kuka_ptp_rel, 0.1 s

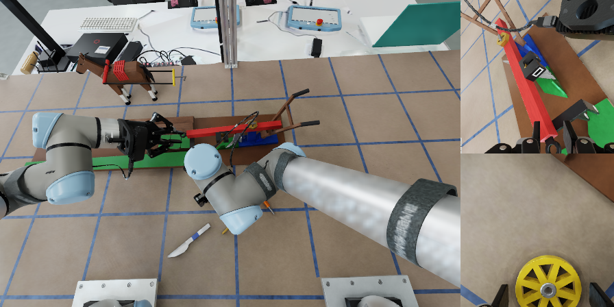R joints 126 -64 111 -139 -91 -1, 373 59 19, 1 0 -100, 61 -79 0, 80. L joints -75 -98 -129 -35 43 135, 526 172 160, 28 -69 -67, -72 31 -62, 27. Camera 219 -14 696, 41 3 -91, -2 -100 -5

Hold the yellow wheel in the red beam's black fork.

R: PTP_REL {A1 0.06, A2 0.10, A3 0.03, A4 -0.13, A5 0.00, A6 0.06}
R: GRIP(80.0)
L: GRIP(26.9)
